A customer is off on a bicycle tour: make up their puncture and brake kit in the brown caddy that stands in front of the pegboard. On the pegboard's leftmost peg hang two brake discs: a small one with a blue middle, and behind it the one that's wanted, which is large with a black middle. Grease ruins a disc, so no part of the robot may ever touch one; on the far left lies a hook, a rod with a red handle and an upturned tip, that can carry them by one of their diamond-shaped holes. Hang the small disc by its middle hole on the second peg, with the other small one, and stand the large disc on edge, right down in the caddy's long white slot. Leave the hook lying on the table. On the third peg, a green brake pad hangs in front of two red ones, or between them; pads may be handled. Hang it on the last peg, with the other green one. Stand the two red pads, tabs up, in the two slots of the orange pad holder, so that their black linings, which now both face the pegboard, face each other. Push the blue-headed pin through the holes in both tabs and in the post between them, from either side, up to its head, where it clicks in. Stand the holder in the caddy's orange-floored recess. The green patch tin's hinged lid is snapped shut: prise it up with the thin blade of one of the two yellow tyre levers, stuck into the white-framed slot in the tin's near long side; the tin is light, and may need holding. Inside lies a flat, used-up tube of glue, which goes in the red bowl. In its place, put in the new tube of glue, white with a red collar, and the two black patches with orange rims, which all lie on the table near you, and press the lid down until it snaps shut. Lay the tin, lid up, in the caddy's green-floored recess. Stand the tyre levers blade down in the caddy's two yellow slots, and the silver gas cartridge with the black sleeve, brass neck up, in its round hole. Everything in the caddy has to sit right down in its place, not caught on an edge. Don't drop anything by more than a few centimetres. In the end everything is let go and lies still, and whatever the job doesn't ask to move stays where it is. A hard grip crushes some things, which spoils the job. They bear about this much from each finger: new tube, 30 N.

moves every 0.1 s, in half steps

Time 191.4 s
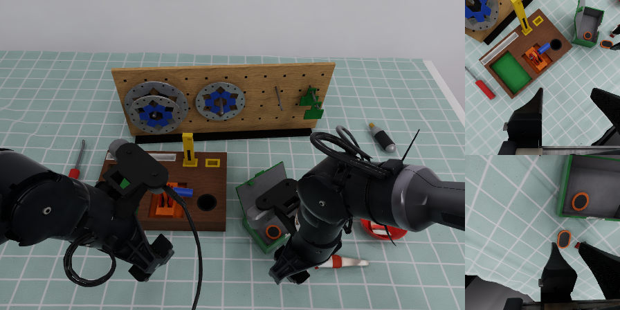C551 R533632296499600502579500562044 L475611299524593527575500434087

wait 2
R501508499
R503516497
R501522499
R503526500501502501500
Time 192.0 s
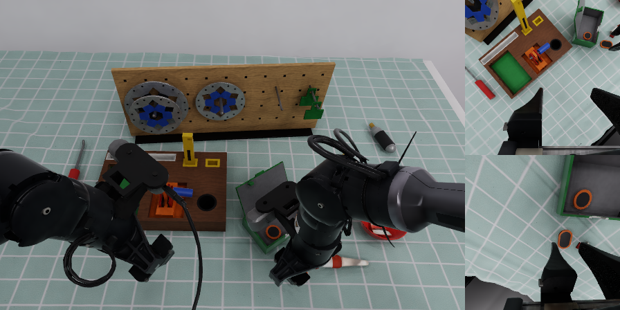C551 R533633296499600501579500562044 L475611299525593527575500434087

R500528500
R500526500
R500520500
R499518499
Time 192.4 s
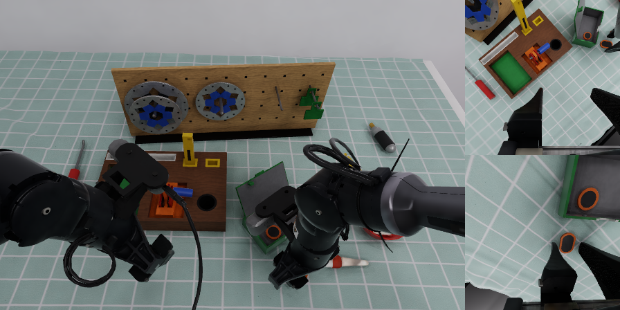C551 R533637296499600501579500562044 L475611299525593527575500434087

R497516497500504503500
R499510499499502501500
R500502503500500500500
R500500503500500500494
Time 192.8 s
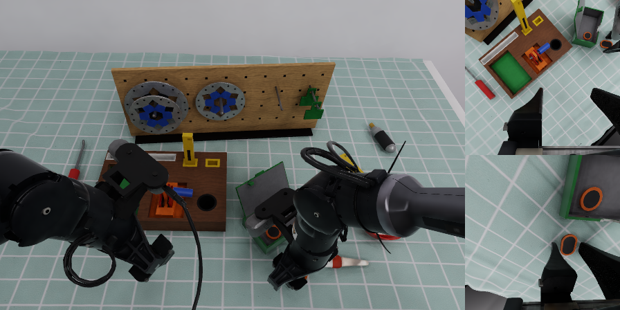C551 R533638296499600501579500562043 L475611299525593527575500434087

R499500501501500501494
hold
hold
hold
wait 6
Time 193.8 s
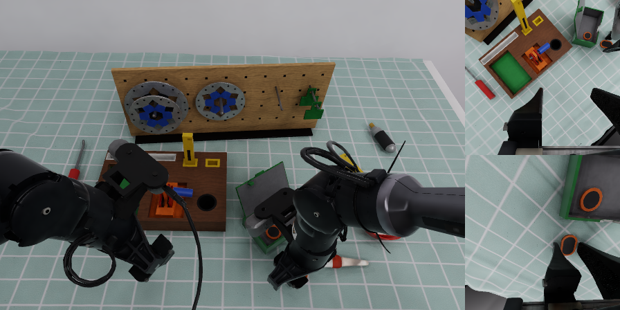C551 R533638296499600502579500562039 L475611299525593527575500434087

R500502500500500500462
R500500500500500500462
R500500500500500500475
R500500500500500500475
R500500500500500500475
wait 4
R500482506
R502464511503502503490
